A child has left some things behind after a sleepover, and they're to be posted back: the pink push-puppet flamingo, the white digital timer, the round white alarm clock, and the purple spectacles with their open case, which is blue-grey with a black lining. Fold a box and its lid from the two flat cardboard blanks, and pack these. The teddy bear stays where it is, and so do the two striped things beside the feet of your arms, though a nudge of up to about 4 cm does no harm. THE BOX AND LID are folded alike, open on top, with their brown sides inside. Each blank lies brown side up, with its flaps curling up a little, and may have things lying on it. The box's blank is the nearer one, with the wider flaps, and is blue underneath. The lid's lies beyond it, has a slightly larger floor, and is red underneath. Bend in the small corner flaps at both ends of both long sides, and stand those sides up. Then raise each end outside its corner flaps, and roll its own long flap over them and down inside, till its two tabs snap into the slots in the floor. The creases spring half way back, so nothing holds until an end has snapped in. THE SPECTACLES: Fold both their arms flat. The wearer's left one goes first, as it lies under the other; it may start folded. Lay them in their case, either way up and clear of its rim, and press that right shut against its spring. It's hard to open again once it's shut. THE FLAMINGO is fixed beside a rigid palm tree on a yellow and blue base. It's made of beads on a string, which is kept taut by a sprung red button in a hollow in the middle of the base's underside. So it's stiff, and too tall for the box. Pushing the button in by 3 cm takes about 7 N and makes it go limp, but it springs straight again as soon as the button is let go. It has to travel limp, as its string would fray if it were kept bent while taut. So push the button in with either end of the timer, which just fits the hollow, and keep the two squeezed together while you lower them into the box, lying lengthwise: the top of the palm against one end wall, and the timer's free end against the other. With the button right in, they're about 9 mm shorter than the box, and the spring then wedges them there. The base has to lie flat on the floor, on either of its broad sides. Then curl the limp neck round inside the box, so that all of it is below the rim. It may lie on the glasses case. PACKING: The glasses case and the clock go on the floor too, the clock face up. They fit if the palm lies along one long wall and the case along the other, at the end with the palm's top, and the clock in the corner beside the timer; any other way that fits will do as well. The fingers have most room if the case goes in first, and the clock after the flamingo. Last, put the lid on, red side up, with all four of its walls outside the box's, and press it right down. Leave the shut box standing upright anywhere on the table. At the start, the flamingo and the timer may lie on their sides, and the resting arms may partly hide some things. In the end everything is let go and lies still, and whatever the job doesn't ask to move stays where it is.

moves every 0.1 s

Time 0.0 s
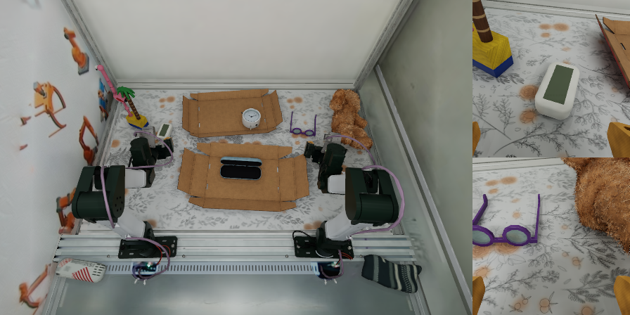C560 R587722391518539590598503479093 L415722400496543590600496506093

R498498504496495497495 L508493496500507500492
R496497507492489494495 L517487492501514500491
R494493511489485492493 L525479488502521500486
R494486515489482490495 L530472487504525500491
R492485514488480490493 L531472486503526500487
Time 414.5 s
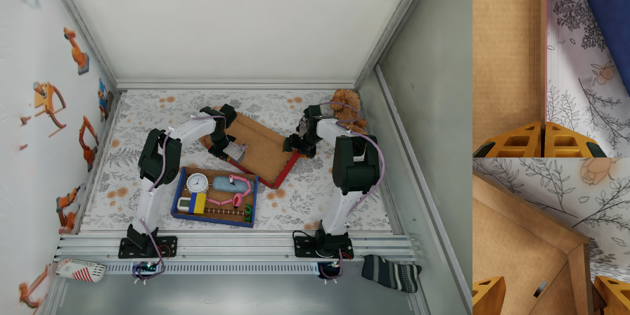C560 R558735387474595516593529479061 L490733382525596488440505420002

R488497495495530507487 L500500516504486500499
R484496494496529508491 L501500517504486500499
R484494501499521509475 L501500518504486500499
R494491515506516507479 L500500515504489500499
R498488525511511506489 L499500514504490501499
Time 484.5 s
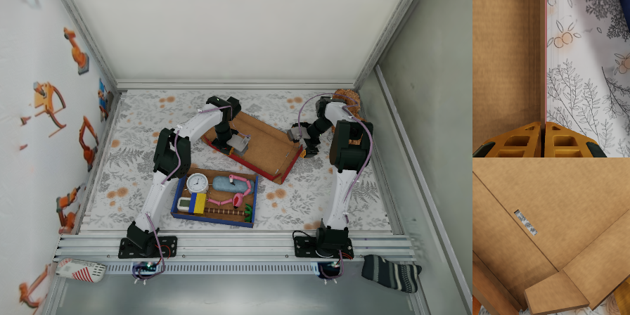C560 R561736399451587492474494596092 L491733388517597481443494418002

R491499490495498503500 L516497515507497493499
R492499490495498503500 L517497515508497493499
R492499490495498503500 L517497515508497493499
R492499490495498503500 L517497515508497493499
R492499490495498503500 L517497515508497493499
R492499490495498503500 L517497515508497493499
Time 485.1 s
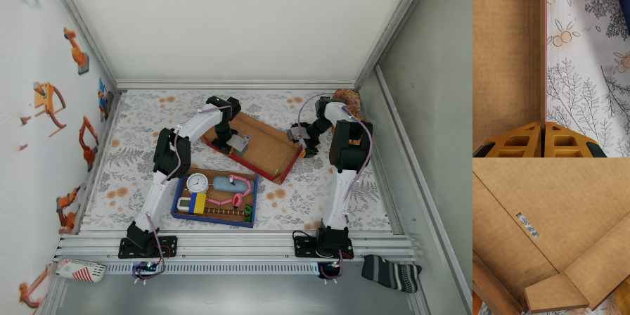C560 R560736398450586492474494596092 L491733388517597481443494418002

R494500492496499502500 L517497516508497493499
R495501493496499501500 L516496517508497493499
R495501494496499500500 L516496517508497493499
R495501494496499500500 L516496517508497493499
R493500491497501500500 L517496517509497492499
R489499488497504500500 L518495517510497491499
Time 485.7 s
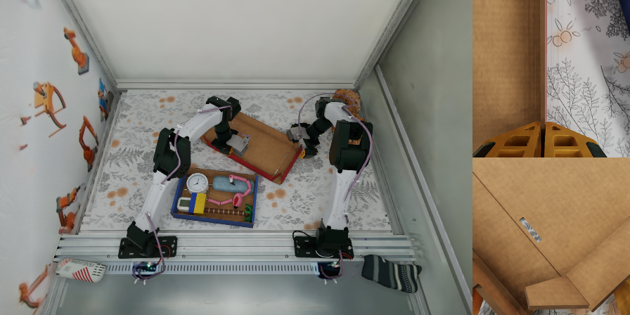C560 R559736397449585491474495596092 L491733388517597481443494418002

R487499486497506500500 L519495517511497490499
R488500490499508499500 L520494517511498489499
R490501495500511499500 L521494517510498490499
R489501497499512499500 L522494517510497490499
R487501498498513500500 L522494517509497490499
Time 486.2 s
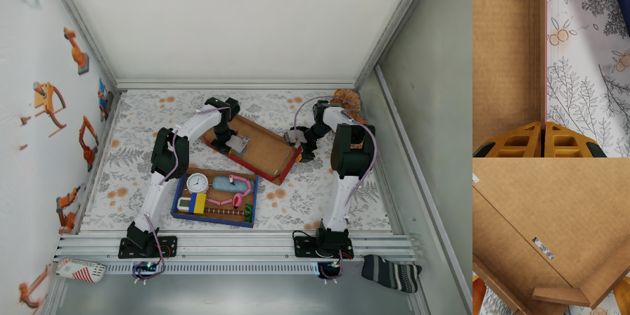C560 R556734393450586495483496599092 L490733388518597482443496418002

R487502499497512501500 L523494517509497489499
R486503500498512502500 L524494517509497489499
R486503500498512502500 L524494517509497489499
R485504501499513502500 L525494517509497489499
R485504502499513502500 L525493516508497489499
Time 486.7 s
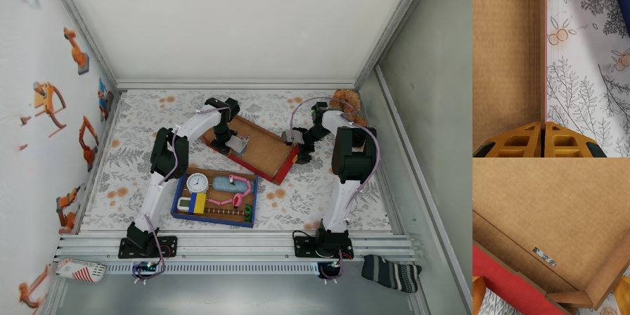C560 R554734391450587501497498600092 L490733388518597483442496418002

R487504504500509502500 L525493517508497489499
R490505506501506502500 L525494516508497489499
R492505507501503502500 L525493516508497489499
R492505507502501502500 L525493517508497489499
R493505507 L525493517508497489499
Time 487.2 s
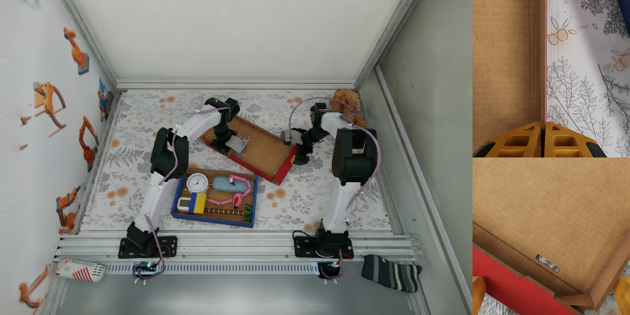C560 R554734391450586502503500600092 L490733388518597483442496418002

R492505507 L525493517508497489499
R493505507 L525493517508497489499
R493505507 L525493516508497489499
R497505508499499501500 L524494516508497489499
R500504510497497501500 L523494516508497490499
R504503512494495500500 L522494516508497490499
R508506513492493499500 L521495516508497491499
R517509513493492499500 L517496513507497492499
